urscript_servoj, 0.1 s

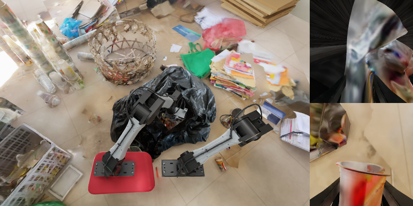R joints -65 144 70 12 -2 -2, 204 -591 85, 23 -40 -89, -89 -46 -2, 46. L joints -40 148 95 -24 5 68, 370 -158 107, 12 -21 -97, -93 30 -18, 36. Camera -110 -32 1089, 51 0 -86, -1 -100 0
servoj([-1.1306, 2.5179, 1.2140, 0.2120, -0.0355, -0.0305]) # right
rq_move(136) # right
servoj([-0.6918, 2.5901, 1.6609, -0.4146, 0.0809, 1.1934]) # left
rq_move(162) # left

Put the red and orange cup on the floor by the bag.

servoj([-1.1484, 2.6366, 1.2937, 0.2768, -0.0214, -0.0188]) # right
rq_move(148) # right
servoj([-0.6977, 2.6695, 1.7103, -0.4706, 0.1014, 1.3228]) # left
rq_move(180) # left
